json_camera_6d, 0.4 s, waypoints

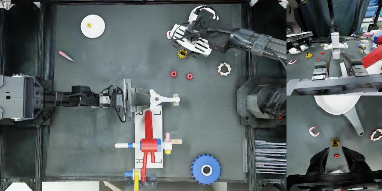R 163 -177 784, 1 6 100, 87 49 -4, 43. L 40 16 728, 100 0 -2, 0 100 -6, 28. Camera 832, -1 -6 -100
{"right": {"position": [0.163, -0.177, 0.784], "rotation": [0.492, -0.869, 0.045, 0.870, 0.491, -0.042], "gripper": 0.043}, "left": {"position": [0.040, 0.016, 0.728], "rotation": [-0.016, -0.060, -0.998, 0.000, 0.998, -0.060], "gripper": 0.028}}

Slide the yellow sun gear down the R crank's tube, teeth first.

{"right": {"position": [0.164, -0.175, 0.816], "rotation": [0.494, -0.868, 0.045, 0.870, 0.492, -0.037], "gripper": 0.044}, "left": {"position": [0.040, 0.016, 0.728], "rotation": [-0.017, -0.062, -0.998, -0.001, 0.998, -0.062], "gripper": 0.000}}
